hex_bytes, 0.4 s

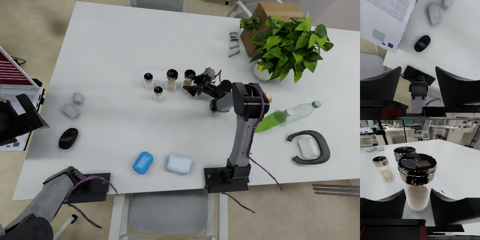R 128 649 476, -91 -7 40, 40 0 92, 56. L -406 494 135, -22 91 35, 84 0 54, 86. Camera 707, 13 92 37, 99 -14 0

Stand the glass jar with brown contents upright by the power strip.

8038067FA81D7FE7F592E800800800800800800000
